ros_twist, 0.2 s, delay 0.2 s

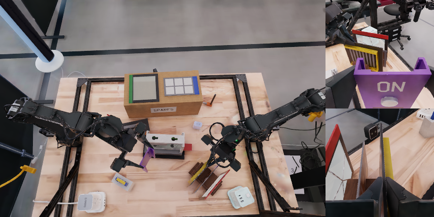R -155 -188 155, -57 62 -54, 73 68 0, 3. L -145 71 294, -44 -79 -43, -87 49 0, 71. Camera -291 9 1034, 41 -1 -91, -3 -100 -1

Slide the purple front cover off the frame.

right_twist: {linear: {x: 0.000, y: 0.000, z: 0.000}, angular: {x: 0.00, y: 0.00, z: 0.00}}
right_gripper: {position: 0.000}
left_twist: {linear: {x: -0.108, y: 0.033, z: -0.094}, angular: {x: 0.02, y: -0.03, z: -0.48}}
left_gripper: {position: 0.030}
